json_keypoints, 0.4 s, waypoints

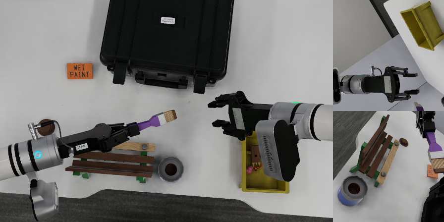R 352 -79 172, 16 67 -72, 80 33 49, 35. L 298 81 204, 37 -92 -10, 46 27 -84, 10. Camera 156 3 975, 23 2 -97, 10 -99 0
{"right": {"points": [332.1, -160.0, 258.5, 329.6, -88.1, 158.5, 373.9, -69.9, 185.7]}, "left": {"points": [253.8, 192.3, 215.9, 305.2, 85.5, 191.7, 291.4, 77.4, 217.0]}}

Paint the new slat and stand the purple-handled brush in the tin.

{"right": {"points": [331.7, -159.4, 258.6, 329.7, -87.8, 158.5, 374.1, -69.6, 185.7]}, "left": {"points": [249.2, 124.5, 236.9, 259.3, 7.4, 211.1, 245.6, 4.7, 225.3]}}
